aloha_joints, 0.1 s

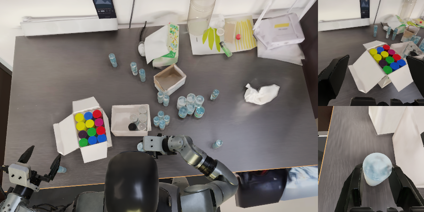R joints -27 -37 33 -32 11 38 50, 186 15 65, 3 82 -57, 100 -4 0, 31. L joints 9 44 98 -45 -35 85 -82, 152 288 255, 90 -32 -28, -33 -94 4, 82. Camera 39 -44 1050, 30 -1 -96, -4 -100 0
[0.151, 0.766, 1.708, -0.789, -0.602, 1.482, -1.438, 1.00, -0.480, -0.652, 0.583, -0.551, 0.194, 0.659, 0.867, 0.38]

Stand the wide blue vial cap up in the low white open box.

[0.127, 0.775, 1.687, -0.782, -0.610, 1.496, -1.437, 0.74, -0.498, -0.658, 0.560, -0.597, 0.223, 0.726, 0.876, 0.24]
